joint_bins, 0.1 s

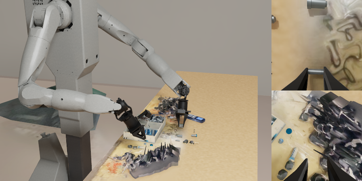R joints -2 -35 16 93 -8 -46 32, 561 -265 109, 45 34 -82, 60 -80 0, 29. L joints 50 23 -77 -48 10 21 50, 673 96 27, 5 -33 -94, -98 -17 1, 23. Torso joints -87. Base. Camera 1060 -1593 874, -35 87 -34, 93 37 0

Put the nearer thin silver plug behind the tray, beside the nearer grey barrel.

128 128 128 128 128 128 128 82 128 127 128 130 128 127 128 46 128 128 128 128
